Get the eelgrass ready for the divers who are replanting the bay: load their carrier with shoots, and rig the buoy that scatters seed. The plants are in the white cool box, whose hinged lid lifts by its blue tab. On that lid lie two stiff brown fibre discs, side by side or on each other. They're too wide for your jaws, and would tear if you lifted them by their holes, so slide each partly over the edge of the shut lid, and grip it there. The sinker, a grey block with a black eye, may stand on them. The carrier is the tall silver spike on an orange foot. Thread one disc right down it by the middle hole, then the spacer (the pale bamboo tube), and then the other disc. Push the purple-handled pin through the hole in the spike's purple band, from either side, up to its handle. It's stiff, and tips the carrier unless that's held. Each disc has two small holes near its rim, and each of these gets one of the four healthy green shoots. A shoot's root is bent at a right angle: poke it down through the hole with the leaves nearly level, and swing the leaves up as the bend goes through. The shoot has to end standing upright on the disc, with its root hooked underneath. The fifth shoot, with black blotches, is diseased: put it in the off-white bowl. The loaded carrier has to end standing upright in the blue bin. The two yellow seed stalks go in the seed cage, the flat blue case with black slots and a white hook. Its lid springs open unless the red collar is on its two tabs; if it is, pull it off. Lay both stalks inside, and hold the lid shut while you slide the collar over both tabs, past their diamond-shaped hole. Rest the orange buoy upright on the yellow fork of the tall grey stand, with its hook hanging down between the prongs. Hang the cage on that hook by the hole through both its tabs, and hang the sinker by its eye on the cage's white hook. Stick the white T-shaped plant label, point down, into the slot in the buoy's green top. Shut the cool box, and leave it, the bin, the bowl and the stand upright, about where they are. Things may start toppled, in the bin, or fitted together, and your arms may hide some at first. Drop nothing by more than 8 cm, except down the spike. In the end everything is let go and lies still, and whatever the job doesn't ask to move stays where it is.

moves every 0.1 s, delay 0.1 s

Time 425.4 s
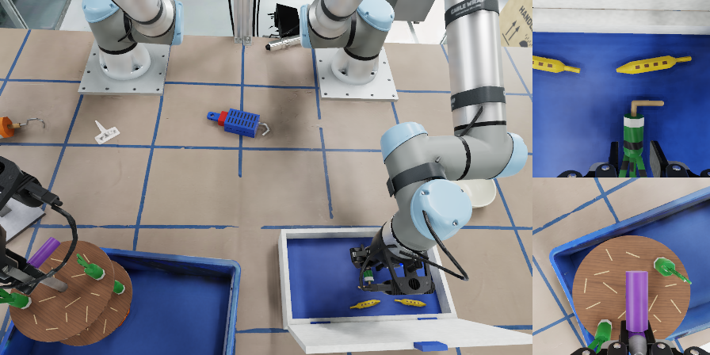C560 R425630280501600501590500457015 L568687300500600500400500496030

R500512500 L499517501
R500508500 L500513500
R500504501 L500510500
L500507500
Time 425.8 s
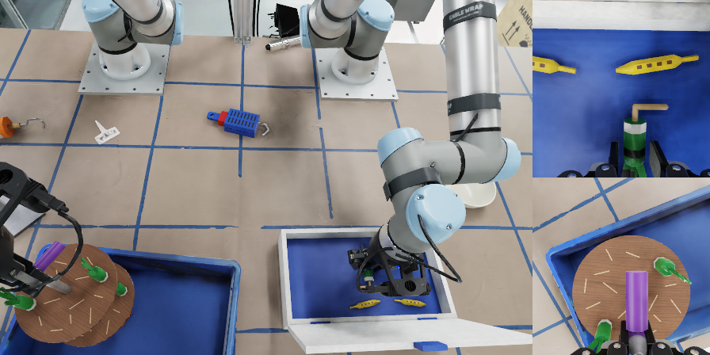C560 R425633280501600501590500457015 L568690300500600500400500496030

L500505501
R500502501500500500525 L500503501500500500470
R500502500500500500525 L500502501500500500470
R500502500500500500525 L500502501500500500470
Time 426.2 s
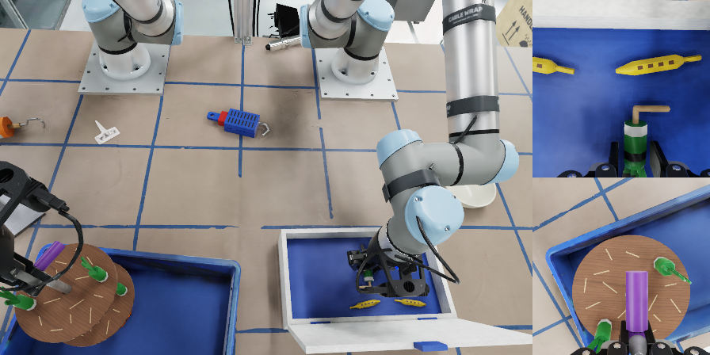C560 R425633280501600500590500457015 L568691300500600500400500496030

R500502500501500500525
R500501500501500500524 L500501500500500500482
R500501501501500500509 L500501500500500500482
L500501500500500500482
